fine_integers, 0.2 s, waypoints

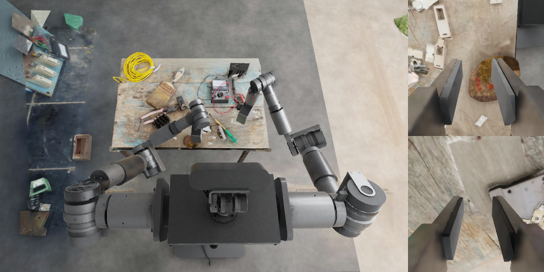R 491 -171 64, 1 -1 -100, 87 -49 1, 22. L 393 69 71, -2 -2 -100, -100 10 1, 22. Camera -43 55 1203, 35 -1 -94, 0 -100 1
49149,-17150,6407,26956,15837,1,2184,39337,6898,7149,20971,-23098,21,2193

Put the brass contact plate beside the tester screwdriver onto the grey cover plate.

41963,-6221,6411,24581,19479,-40,2050,45370,17560,6866,19989,-24087,-118,2168
